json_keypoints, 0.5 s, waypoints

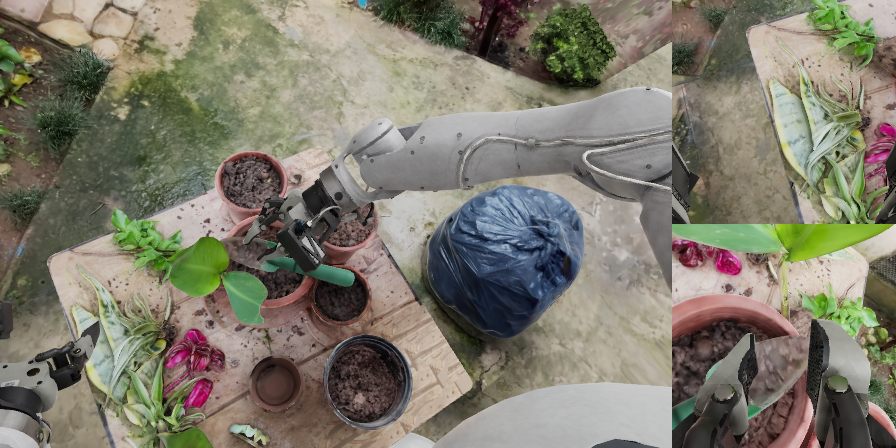R 468 46 179, -1 85 -53, 83 30 47, 31. L 452 345 229, 79 -23 -58, -27 -96 1, 121. Camera 191 177 890, 32 -33 -89, -47 -87 15
{"right": {"points": [469.1, -55.9, 242.8, 446.9, 38.2, 167.2, 489.4, 53.7, 191.6]}, "left": {"points": [358.1, 372.9, 298.3, 433.2, 277.8, 230.0, 471.3, 413.2, 228.3]}}

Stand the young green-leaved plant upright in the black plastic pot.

{"right": {"points": [469.4, 7.0, 205.1, 446.8, 101.2, 129.6, 490.2, 116.9, 154.4]}}
